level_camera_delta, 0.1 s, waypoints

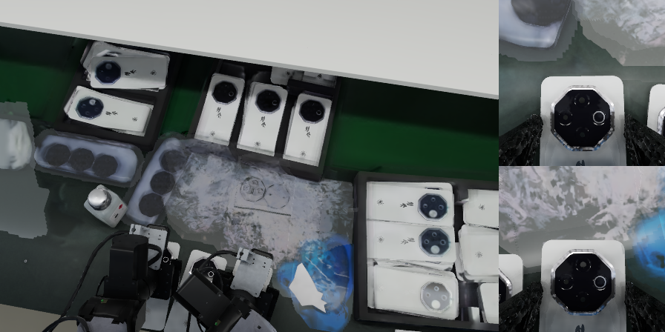R -2 936 124, 16 87 47, 94 0 -33, 74. L -182 936 168, 8 87 49, 99 0 -16, 74. Camera 951, 0 93 37, 100 0 0

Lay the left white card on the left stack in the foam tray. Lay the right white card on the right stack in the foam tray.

R510434524500499499489 L508435523499500500489
